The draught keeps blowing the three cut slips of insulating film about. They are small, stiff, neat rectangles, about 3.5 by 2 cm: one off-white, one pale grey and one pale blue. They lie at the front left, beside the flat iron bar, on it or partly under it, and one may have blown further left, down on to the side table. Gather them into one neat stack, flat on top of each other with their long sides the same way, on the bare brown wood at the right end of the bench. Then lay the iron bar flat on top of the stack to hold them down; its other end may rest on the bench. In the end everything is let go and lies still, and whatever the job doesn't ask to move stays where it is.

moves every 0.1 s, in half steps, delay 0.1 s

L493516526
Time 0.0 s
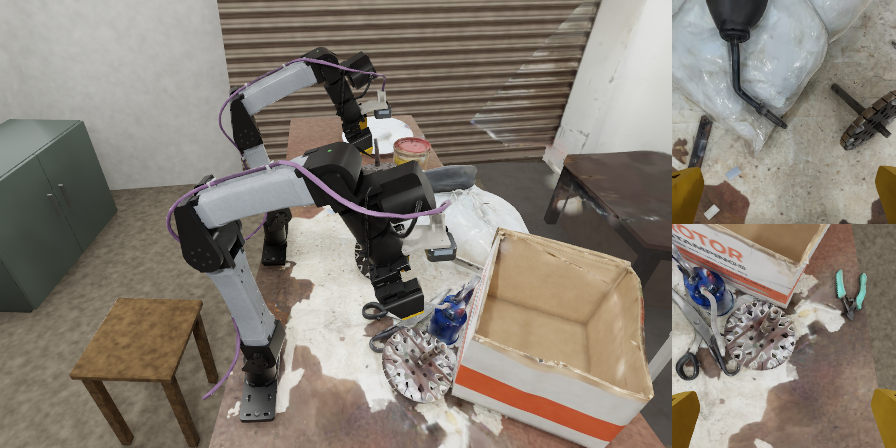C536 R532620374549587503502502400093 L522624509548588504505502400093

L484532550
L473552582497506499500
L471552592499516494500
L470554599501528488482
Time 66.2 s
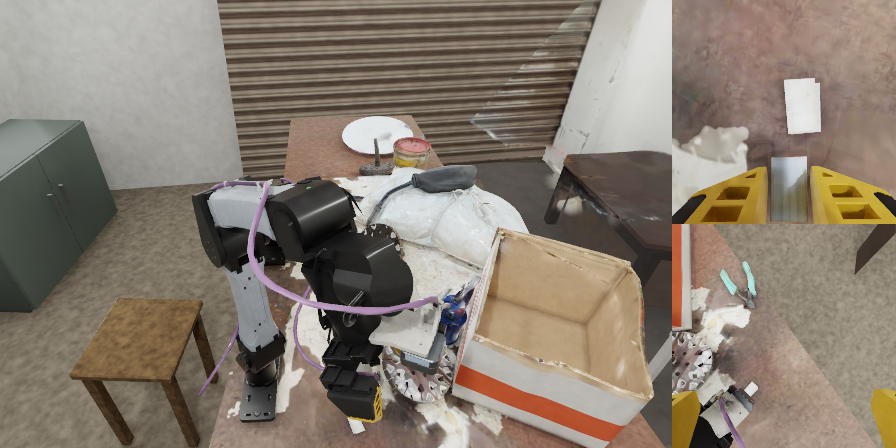C536 R520618329545587480454503411093 L510695367512593464405501470020

L495478480495500498500
L493478481495500498500
L494480483495500498500
L491482486
L491482486
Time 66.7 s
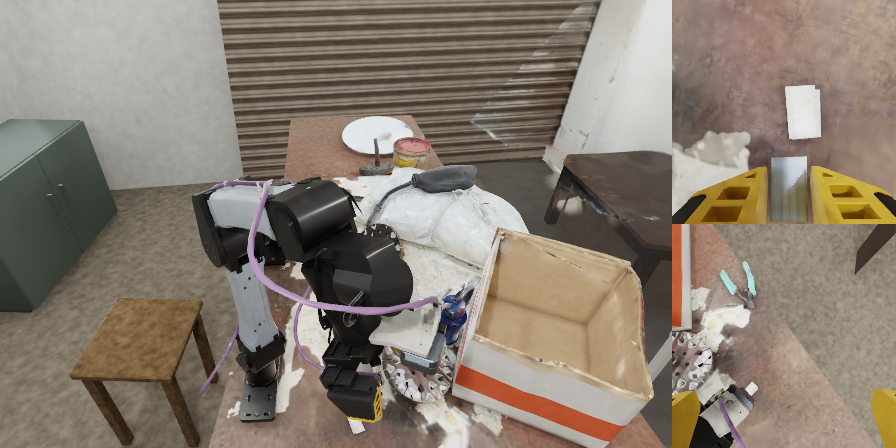C536 R520618329545587480454503411093 L510695366513592463405501470020

L491482486
L491482486
L494482487
L497482488
L497482490
L497484490
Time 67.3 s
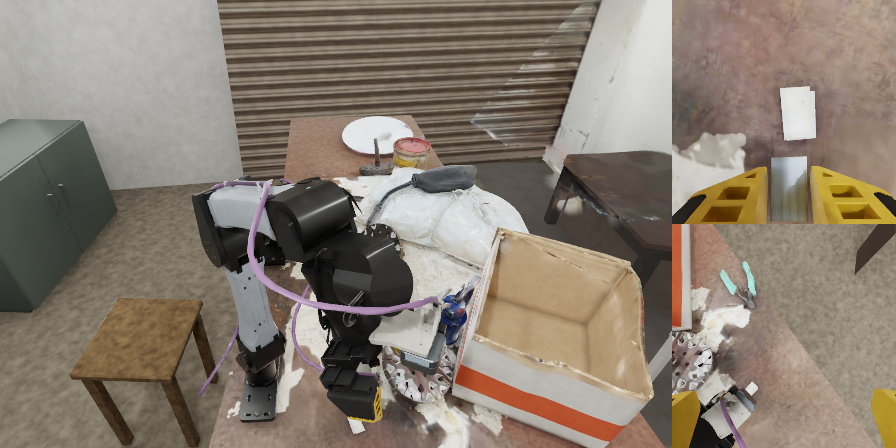C536 R520618329545587480454503411093 L509695366513592463405501470020

L497484490
L497484490
L497484490
L497486493
L497486493
L497488493
L497488493
L497488493
L497490495
L497490495
L497490495
L497490495
L496490495
L496492495
L496492497
L496492495
L496492495
L496492495
L496492497
L499496480495498498500
L503502465494494496500
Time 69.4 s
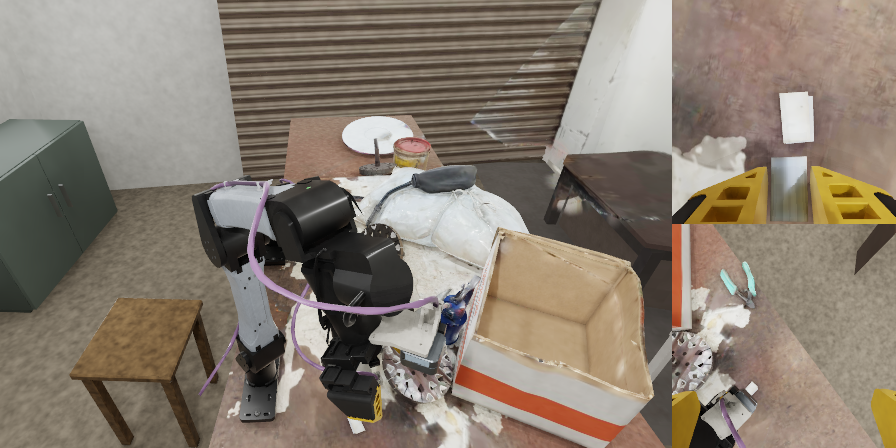C536 R520618329545587480454503411093 L509694365513592462405501470020

L506508453492494497500
L507516450492492497500
L506516462495494498500
L507514472495494498500
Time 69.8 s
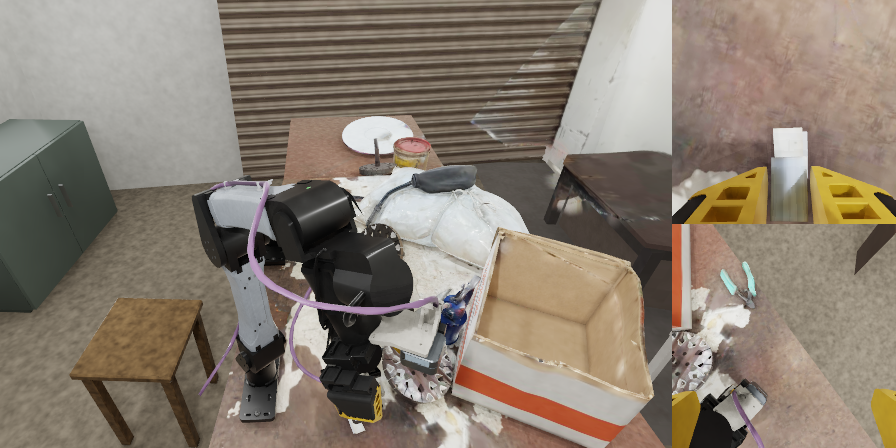C536 R520618329545587480454503411093 L510696358515590459405501468020

L505508482496496497500
L505506487
L503500488
L503498488
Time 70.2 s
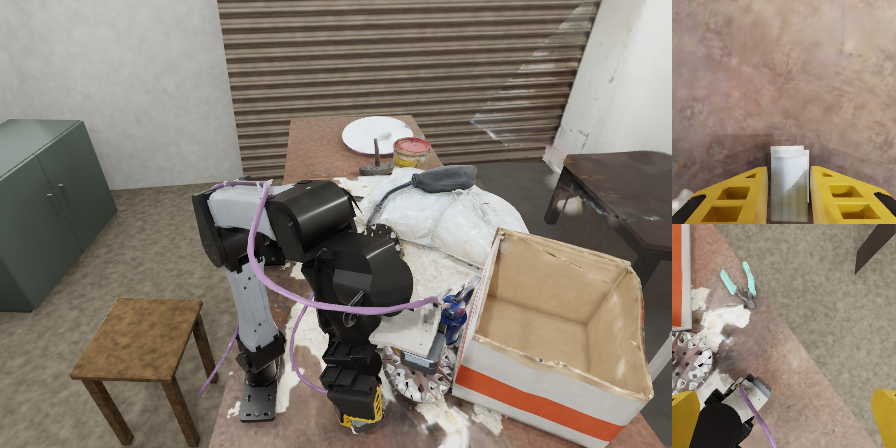C536 R520618329545587480454503411093 L511698356516590459406501466020

L502496490
L502494490
L502494490
L502496490
L502496490
L502496490
L502496490
L502496490
L502496490
L501496493
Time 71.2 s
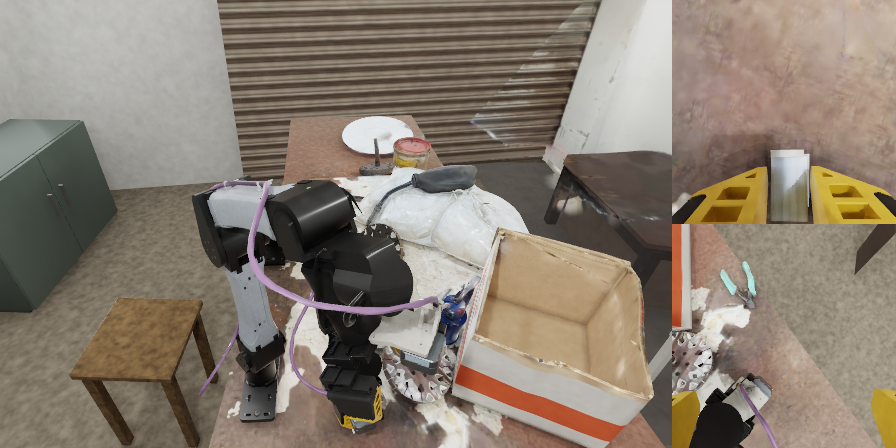C536 R520618329545587480454503411093 L511698356517590459406502466020

L501496493
L501496493
L501496493
L499496494
L500496496
L500496496
L500498496
L500498496
L500498496
L500498496
L500498496
L500498496
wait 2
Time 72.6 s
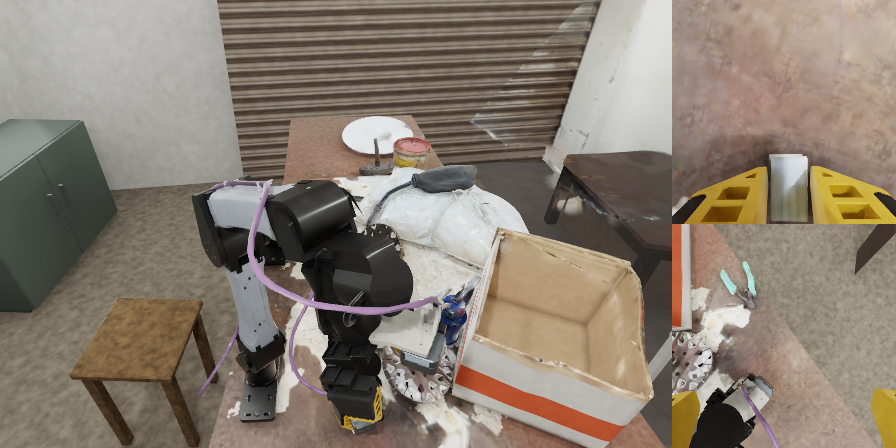C536 R520618329545587480454503411093 L511698355517589458406502466020

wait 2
L502502499
L500508500
L501508502
L499508503
L498510505504500503518
L497512508504500503518
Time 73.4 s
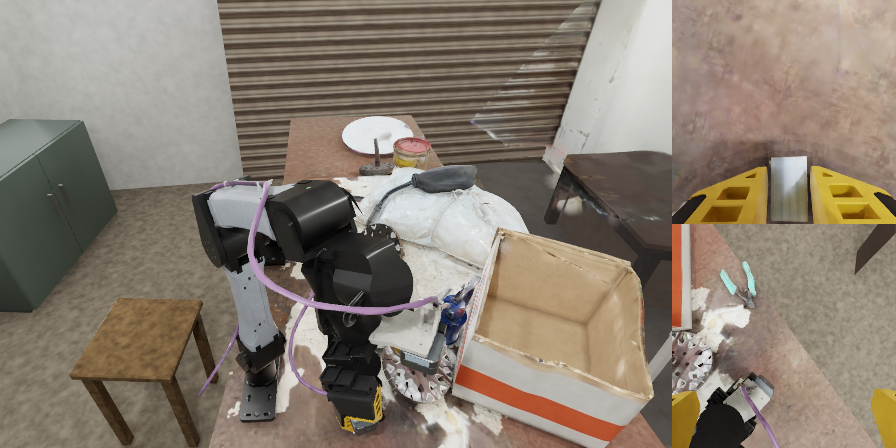C536 R520618329545587480454503411093 L511698354518588457406502466023

L497510508504500503511
L497508508
L497508508
L497508508
L497508508
L497508508
L497508508
L497508508
L497508508
L497508508
L498506505
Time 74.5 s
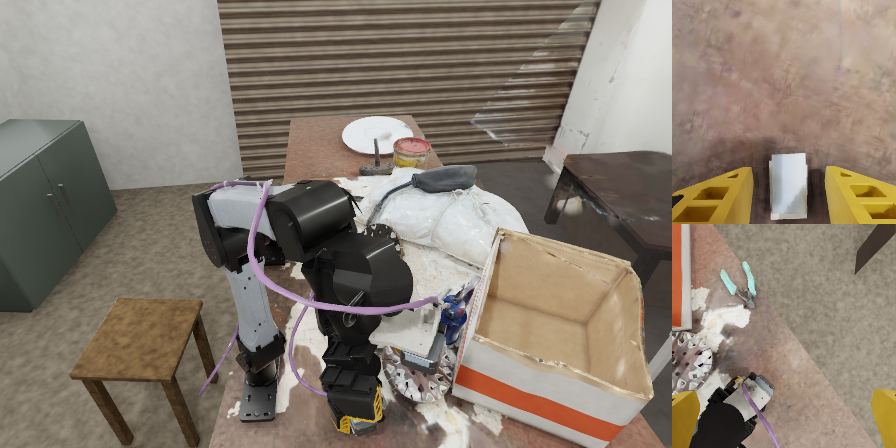C536 R520618329545587480454503411093 L511698354517589457406502466036

L498504505
L499502503
L499502503
L499502503
L499502503
L499502503
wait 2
L500502504
L500502504
L500504504
L500508504
L500508504
L500508504
L500508504
L500508504
L500506504
L499504503
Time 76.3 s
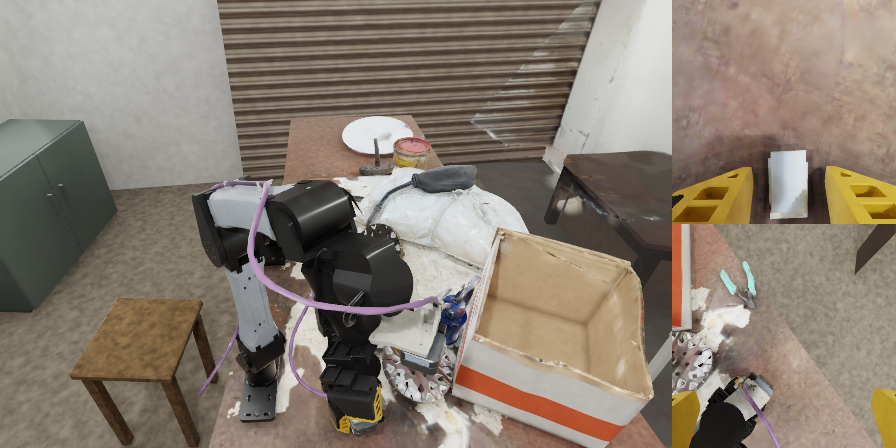C536 R520618329545587480454503411093 L511699355517589458406502466036

hold
hold
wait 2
L501498497500500500495
L501496497500500500495
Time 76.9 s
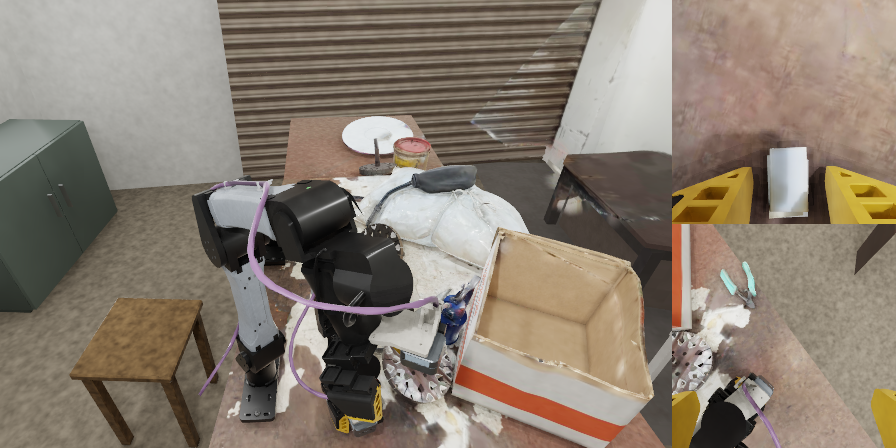C536 R520618329545587480454503411093 L511700355517590459406502466036

L501496497500500500494
L501496497500500500494
L501494497500500500494
L501494497500500500494
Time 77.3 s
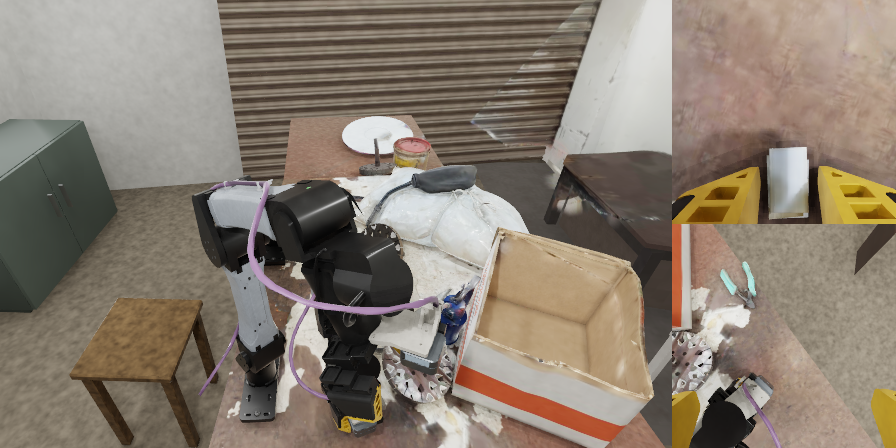C536 R520618329545587480454503411093 L511701356517590459406502466027

L501492497500500500494
L503492496499500498494
L501492497499500498494
L501492497500500500494
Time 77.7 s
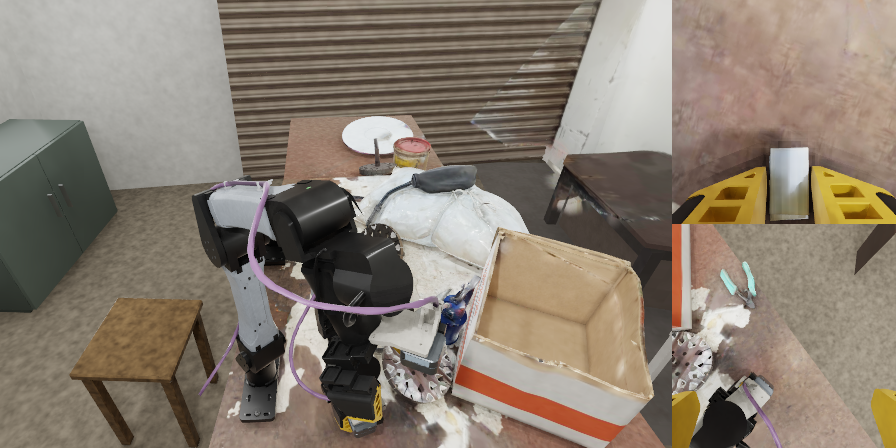C536 R520618329545587480454503411093 L511701356517590459406502466021

L503492496500500500495
L503492496500500500495
L502492499500500500507
L500492500
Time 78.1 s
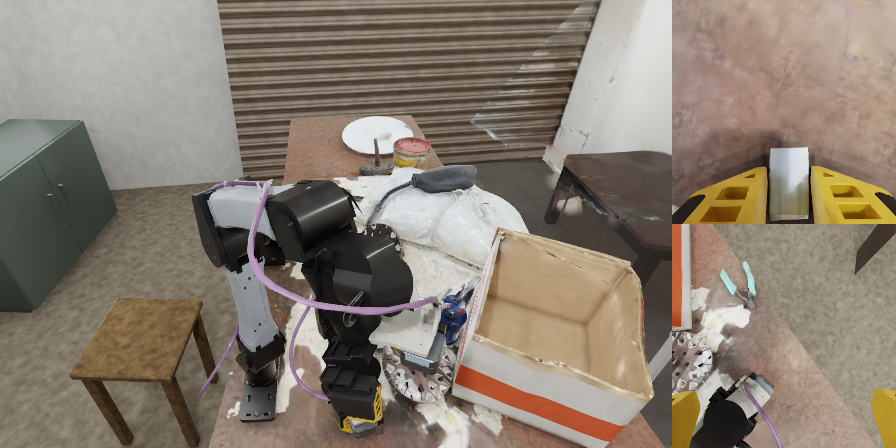C536 R520618329545587480454503411093 L511701355517590459406502466020

L500492500
L500492500
L500492500
L500492500
L500492500
L500492500
L500492500
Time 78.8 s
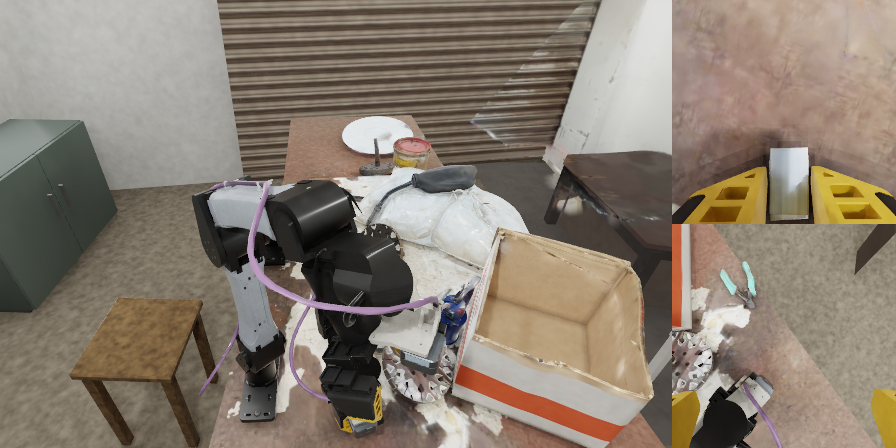C536 R520618329545587480454503411093 L511701355517590459406502466020

L500496500
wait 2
L499496498
L499496498
hold
L501496497
L502496499
L502496499
hold
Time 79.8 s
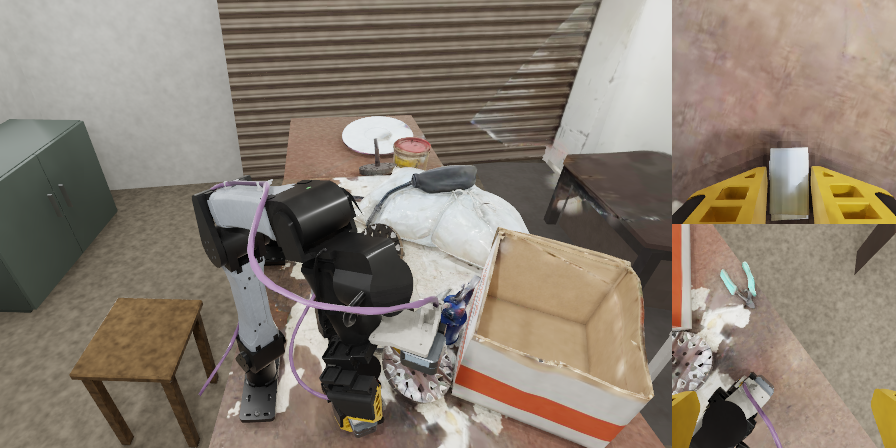C536 R520618329545587480454503411093 L511700355517590459406502466020

hold
L500498500500500500514
L500500500500500500509
hold
hold
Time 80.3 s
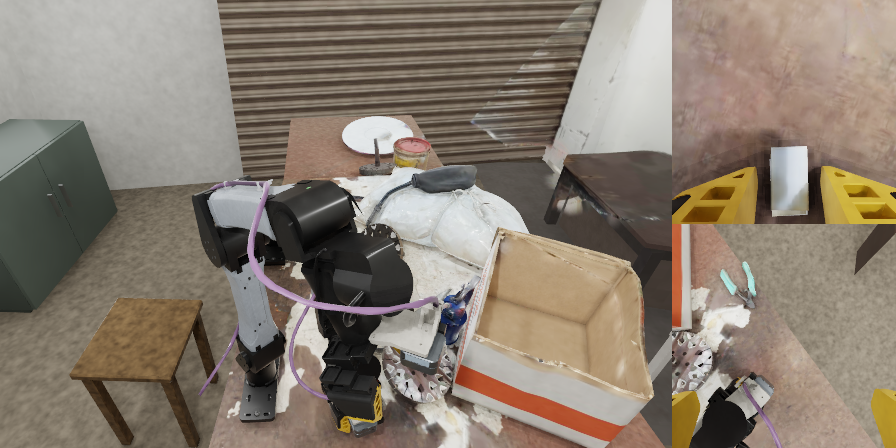C536 R520618329545587480454503411093 L511700355517590459406502466031

hold
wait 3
L500498500500500500495
L500498500500500500495
L500500500500500500494
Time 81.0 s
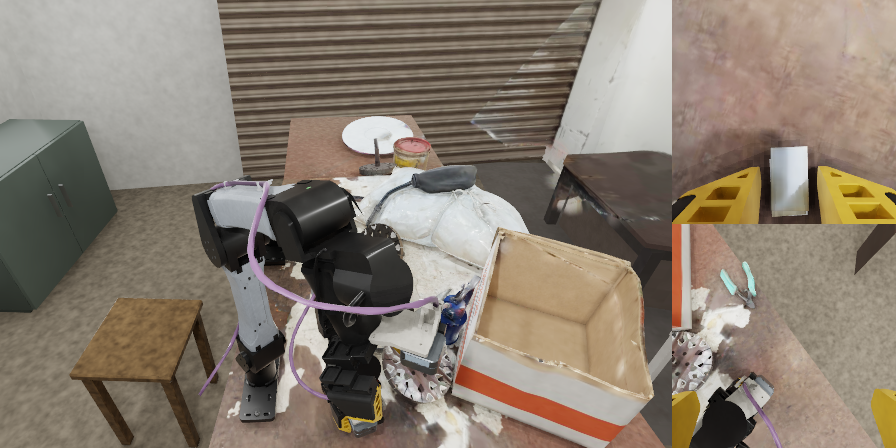C536 R520618329545587480454503411093 L511700355517590459406502466026

L500498500500500500494
L500498500500500500494
L500498500500500500494
L500500500500500500494
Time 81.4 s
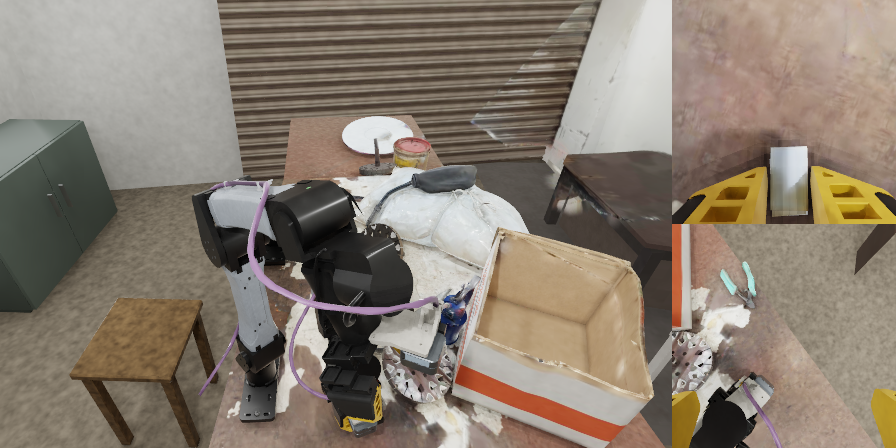C536 R520618329545587480454503411093 L511700355516590460406502466020

L500500500500500500495
L500500500500500500495
L501490497497500499507
L501480497
L498484501
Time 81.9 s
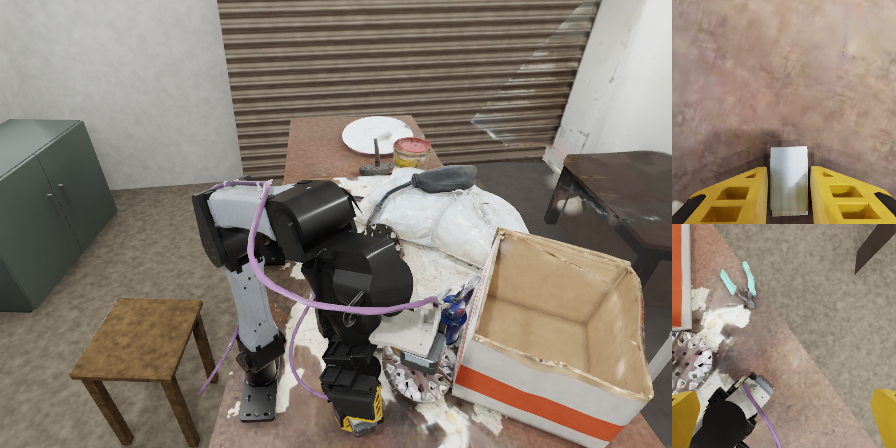C536 R520618329545587480454503411093 L511700355516590460406502466020

L498486505500500500500
L497488508503500501500
L496490511
L495488509
L495490509
L495490509
L495488509
L495488509
L498488510
L498488510
L497488508
L495488509
L495488509
L497488508
L495488509
L497488508
L497488508
L497486508
L497486508
L497486508
L497486508
L497486508
L497486508
L497486508
L495486509
L496486506
L496486506
L498486505
L498486505
L498486505
L498486505
L498486505
L498486505
L498486505
L498486505
L500478504
L499472503
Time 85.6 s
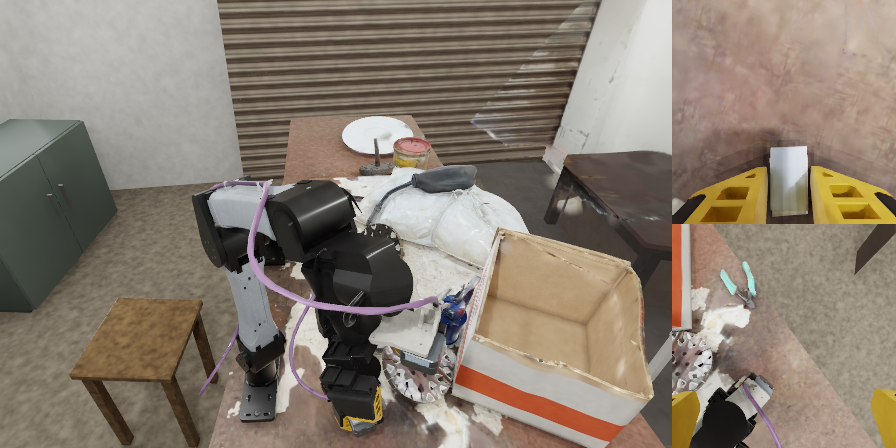C536 R520618329545587480454503411093 L510700356516590460406502466020

L499472503
L499472498
L502474495
L504474494495500498500
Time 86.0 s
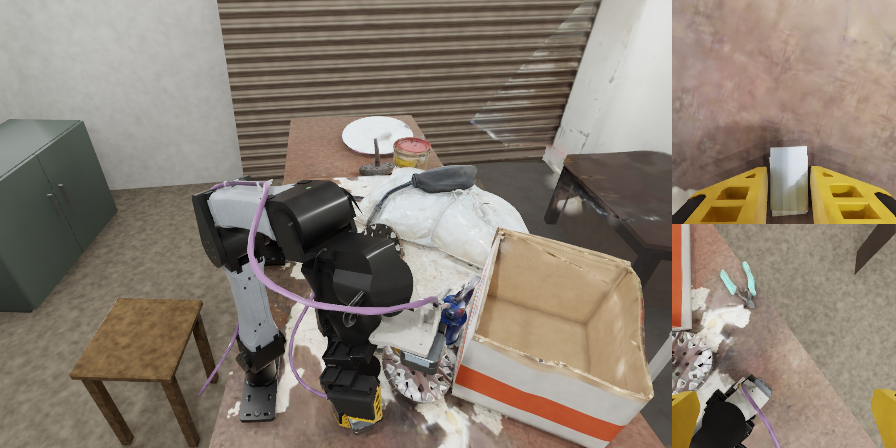C536 R520618329545587480454503411093 L510700357515591462406502466020

L505474493494500496500
L503474492494500496500
L503474492494500496500
L503474492495500498500
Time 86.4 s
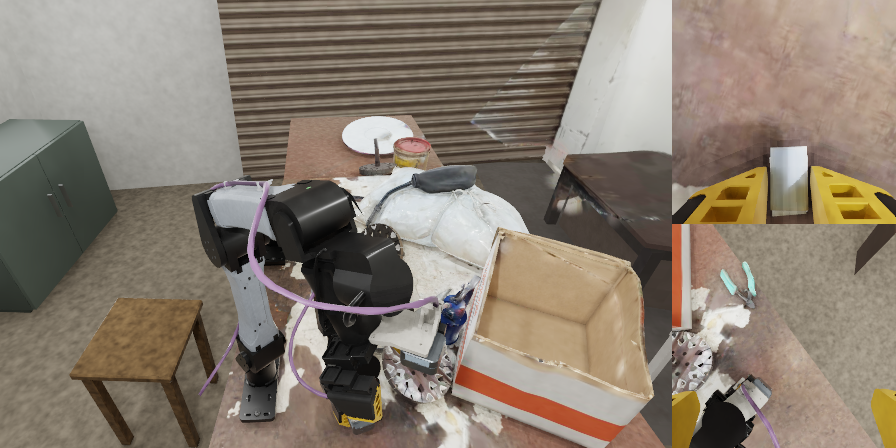C536 R520618329545587480454503411093 L510700358515592463406502466020

L505474493495500498500
L505474491494500496500
L504474489492500497500
L504474489492500497500
L505474491494500496500
L503474492494500496500
L503474492494500496500
L503484496497500499518
L502494499500500500518
L501492497500500500511
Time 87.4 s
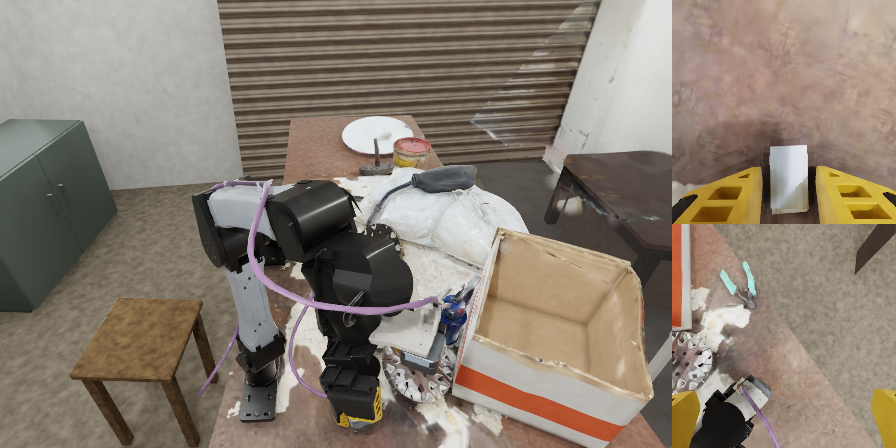C536 R520618329545587480454503411093 L509700358515592464406502466031

L503490492
L505488488495500498500
L508486485492500497500
L507484483492500497500
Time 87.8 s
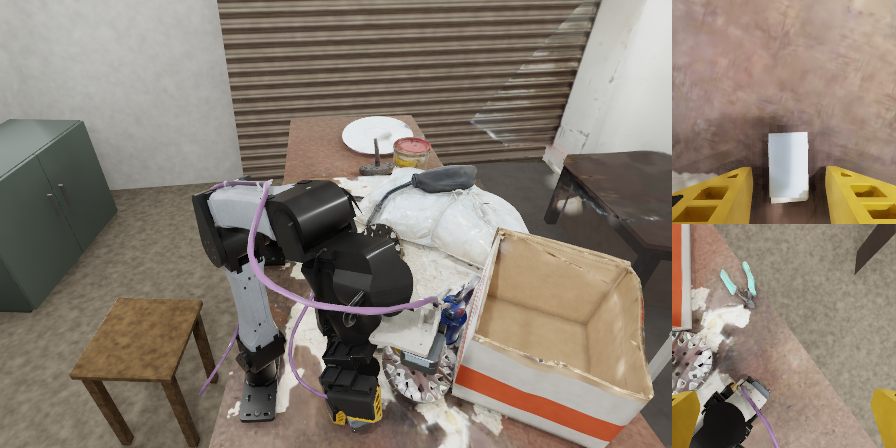C536 R520618329545587480454503411093 L509701360514593466406501466037

L506486481492500497500
L505486482492500497500
L506486481492500497500
L506484481491500495500
L507484483491500495500
L507486483492500497500
L507486483492500497500
L507486483492500497500
L506486481492500497500
L507486483492500497500
L505486482492500497500
L506488484492500497500
L506488484492500497500
L506468484489500496500
L506448484486500494500
L506420484481500494500
L506392484478500491500
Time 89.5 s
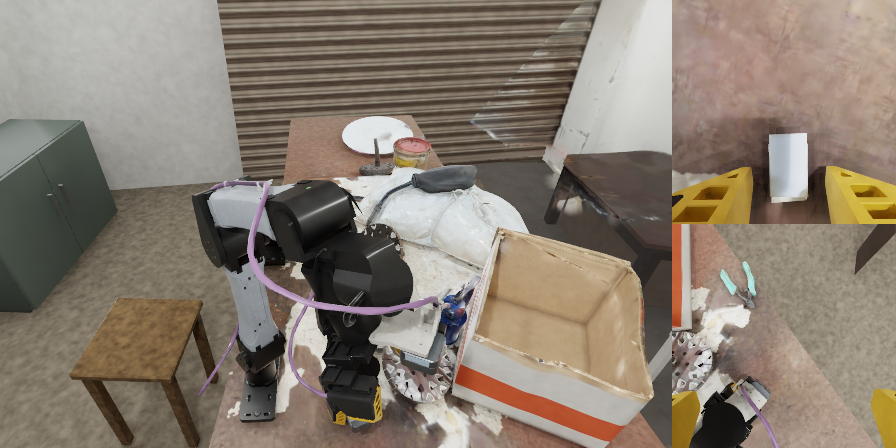C536 R520618329545587480454503411093 L509700360514593466406501466037

L505374493480500492500
L503374507484500494500
L498392550491500495500
L493406586495498498500
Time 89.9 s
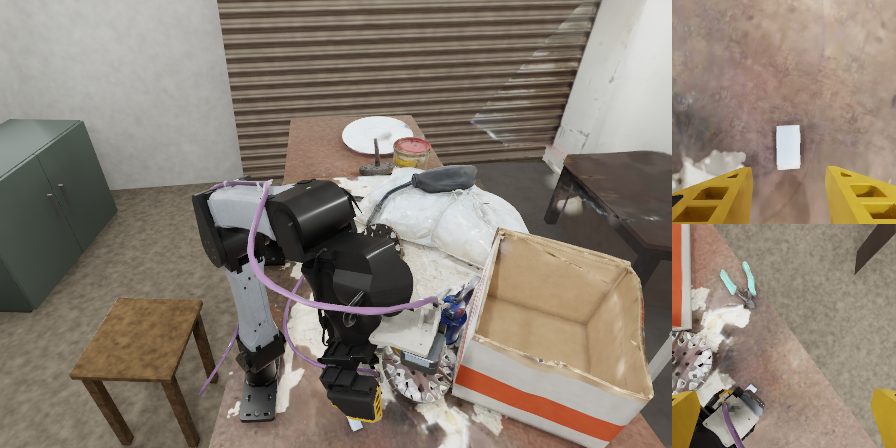C536 R520618329545587480454503411093 L509684360517590459406502466037

L492426626500488500500
L500434633496476497500
L502452637494468496500
L503466634494462496500
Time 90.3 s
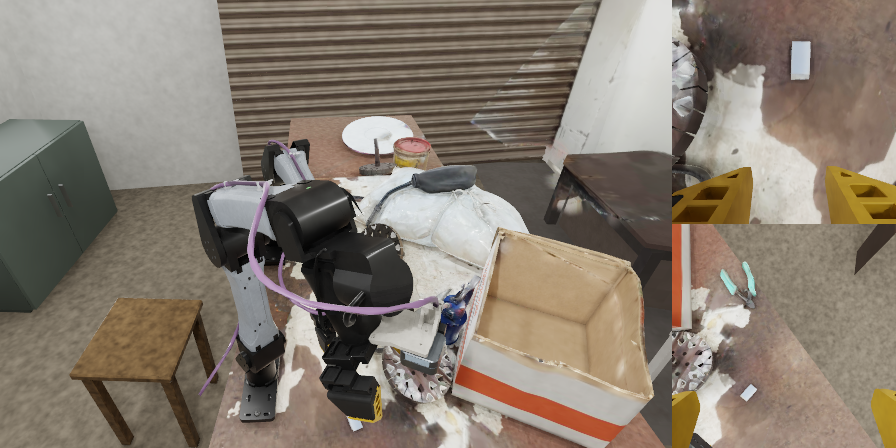C536 R520618329545587480454503411093 L504675383516593466408501460037

L507478632496460495507
L511484633496458495507
L513490636496456495507
L511492641497456495500
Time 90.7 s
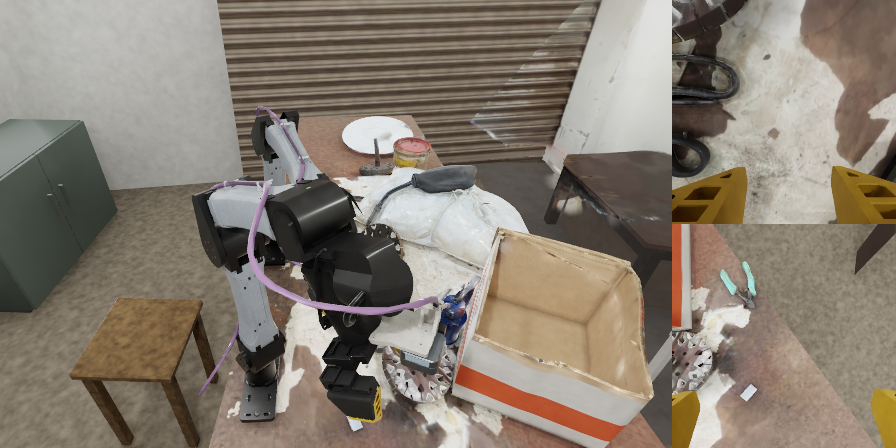C536 R520618329545587480454503411093 L501672408519594473417501444044

L511492641497458495505
L508494645501458497500
L507498652504458500505
L503504661508460503500
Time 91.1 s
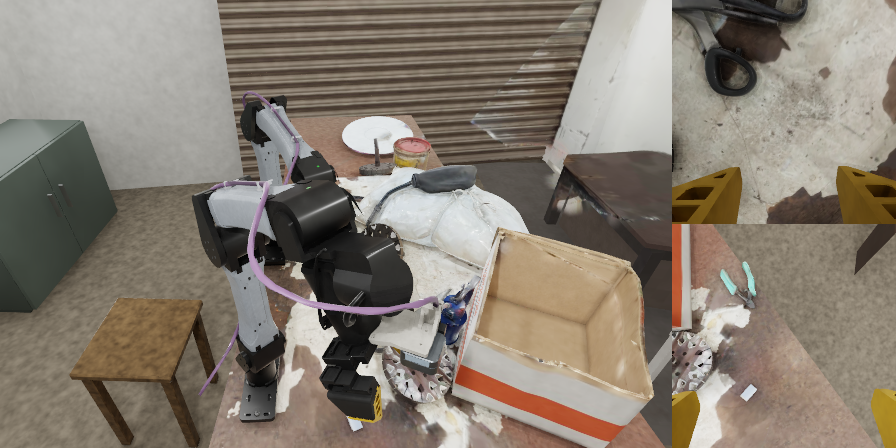C536 R520618329545587480454503411093 L501671432524594477431500428050

L497510668510462506505
L493512668511464508500
L490512667510466511506
L487512662511472513500
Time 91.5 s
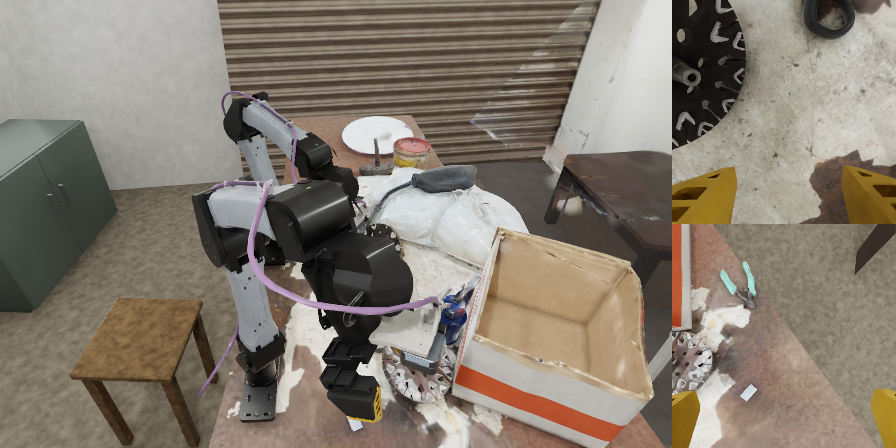C536 R520618329545587480454503411093 L502670459528595486452501412056

R497520512501496502495 L485514661510476515500
R494540525502492504495 L484514655506480517500
R489566541502478508491 L482514651504484518500
R490572549500464509494 L482514646502488517500
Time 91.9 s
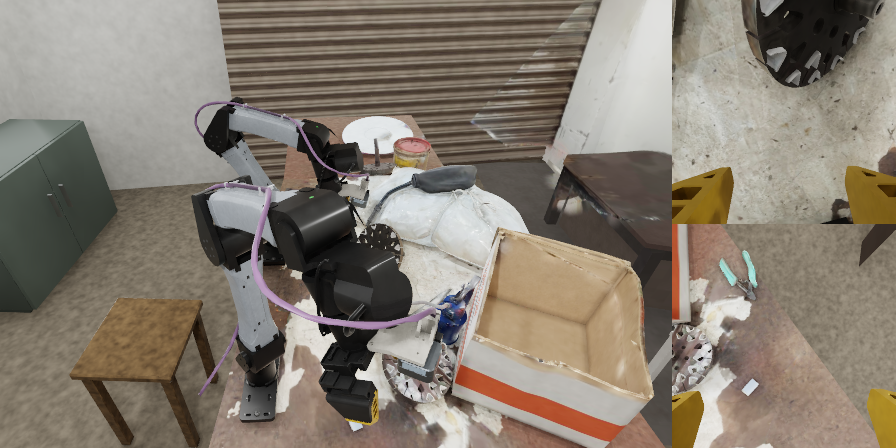C536 R519624331542589483455505411087 L503670487526596497477503403059

R495582558498450510489 L484510641499492516500
R497592563499440512492 L489508639499492516500
R497604568498434514487 L497498640497494512500
R497606566498430514491 L500496642497496508500
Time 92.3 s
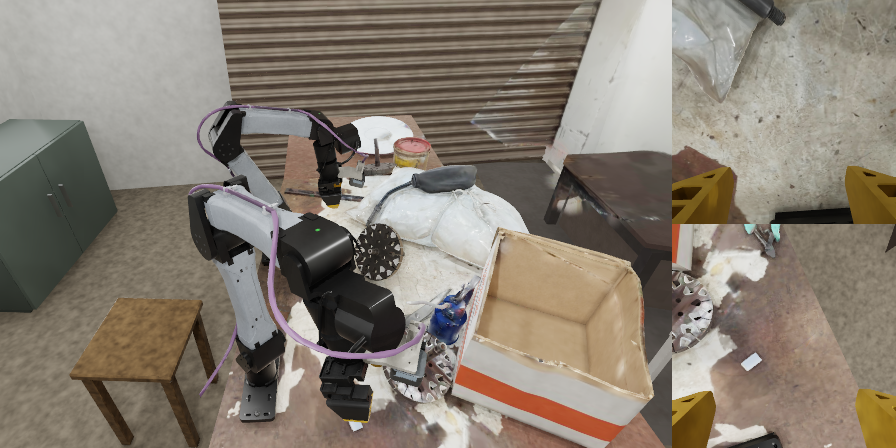C536 R515640340534594495474504404073 L500671514518598502496503400059

R498610561496430515494 L493496646497506504500
R498610555494430514500 L489492647498516501500
R498614550492432515500 L484504646497526499500
R494614543487432515500 L482518642496530497500
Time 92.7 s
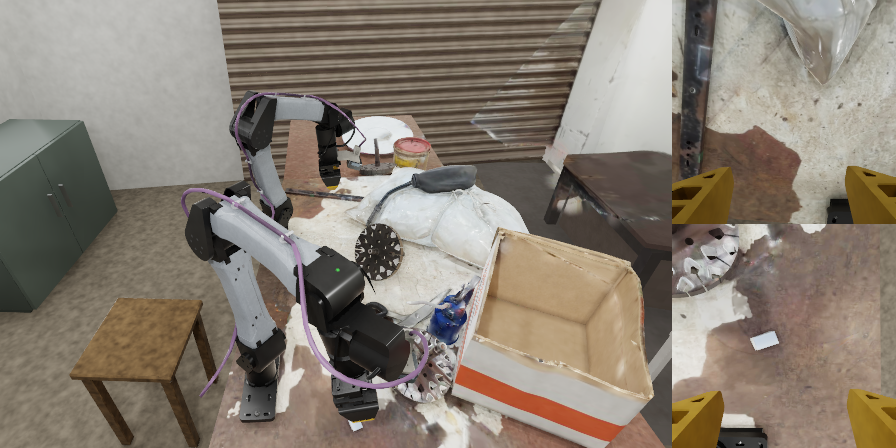C536 R513660352523597508506507400065 L497671539512599503505503400059

R496608529486448509500 L483550617496532495500
R498602519488466503500 L491574600497530495500
R500588509489482501500 L504584572501528493500
R504578505490490498500 L513584558505524491500
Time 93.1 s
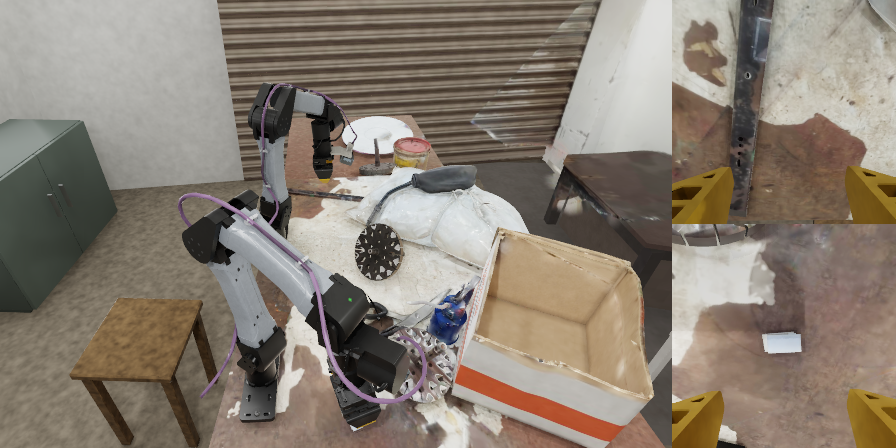C536 R511677359514598511529506405065 L491678557510600498497499400059

R507560501492492497500 L516572541505518491500
R506550499495496498500 L512566525503514492500
R504532498 L510550515501510493500
R503520501 L509534509499508494500
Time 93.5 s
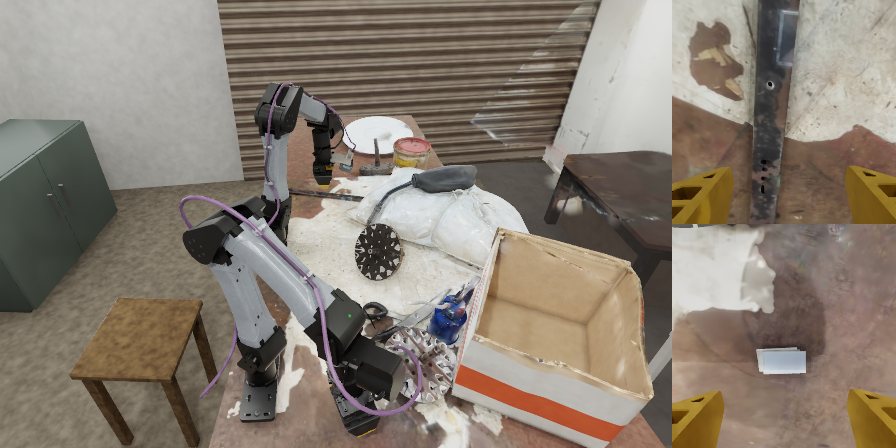C536 R512686359516598508532503405065 L491686562511599500490501401059

R497512504 L510526506497506493500
R494510505501496506500 L508524503495504494500
R490512507502496508500 L507524501496504495500
R490512507502498508500 L505522502496504495500
